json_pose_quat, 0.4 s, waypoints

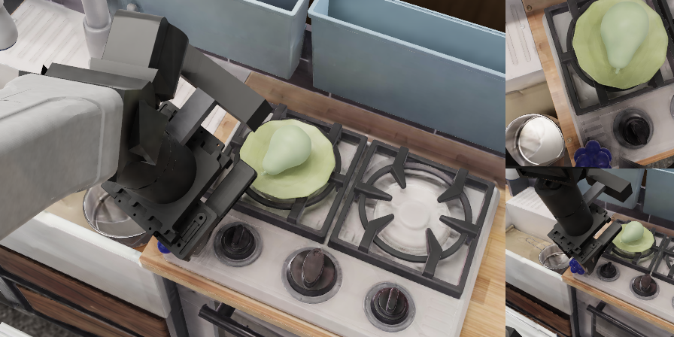R 259 39 18, 37 -13 -92, -31 -95 1, 62. Camera 13 -162 606, 49 23 -84, 42 -91 0
{"arm": {"position": [0.259, 0.039, 0.018], "rotation": [0.036, 0.967, -0.154, 0.200], "gripper": 0.062}}

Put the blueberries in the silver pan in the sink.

{"arm": {"position": [0.259, 0.040, 0.018], "rotation": [0.034, 0.968, -0.154, 0.196], "gripper": 0.057}}
